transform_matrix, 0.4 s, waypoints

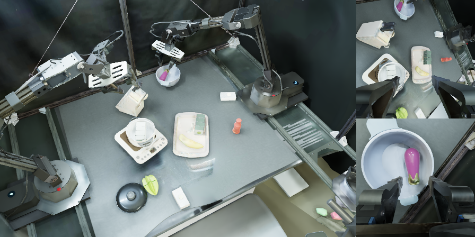R 357 -138 78, 13 8 -99, 82 55 15, 40. L 67 130 318, 12 -60 -79, -48 -73 49, 54. Camera -617 302 1005, 55 -29 -78, -46 -89 0
right matrix: -0.556 0.821 0.128 0.357 0.831 0.550 0.078 -0.138 -0.007 0.150 -0.989 0.078; gripper: 0.040
left matrix: 0.870 -0.479 0.116 0.067 -0.323 -0.731 -0.602 0.130 0.373 0.486 -0.790 0.318; gripper: 0.054

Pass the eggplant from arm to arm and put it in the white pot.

right matrix: -0.553 0.826 0.112 0.353 0.833 0.549 0.063 -0.143 -0.009 0.129 -0.992 0.055; gripper: 0.039
left matrix: 0.870 -0.479 0.115 0.067 -0.322 -0.730 -0.602 0.130 0.372 0.487 -0.790 0.318
